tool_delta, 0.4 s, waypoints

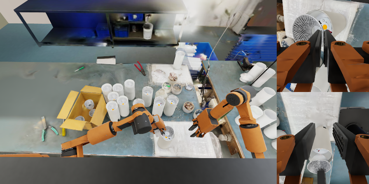R 296 708 270, -14 99 0, -1 0 -100, 29. L 136 726 278, 42 90 7, -89 43 -15, 3. Base. Camera 943, 0 79 61, 100 0 0

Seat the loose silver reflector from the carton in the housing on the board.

R500500500500500500501 L503506521501500499519 B500500500
